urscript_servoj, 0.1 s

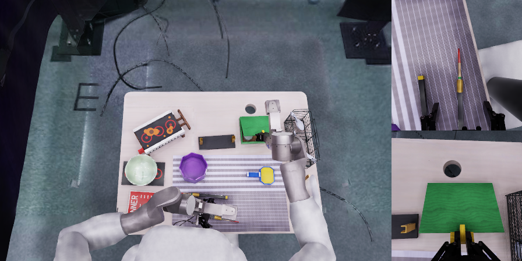R joints 14 31 -14 -93 54 68 -27, 494 -295 97, 46 2 -89, 3 -100 -1, 8. L joints -21 20 70 -110 29 57 -63, 195 -85 71, -8 -41 -91, -98 19 0, 70. Camera 74 -17 1281, 35 -1 -94, -1 -100 1
servoj([0.2386, 0.5356, -0.2503, -1.6211, 0.9483, 1.1802, -0.4763]) # right
rq_move(226) # right
servoj([-0.3681, 0.3543, 1.2241, -1.9190, 0.4997, 0.9935, -1.0972]) # left
rq_move(0) # left

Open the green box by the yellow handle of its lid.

rq_move(174) # right
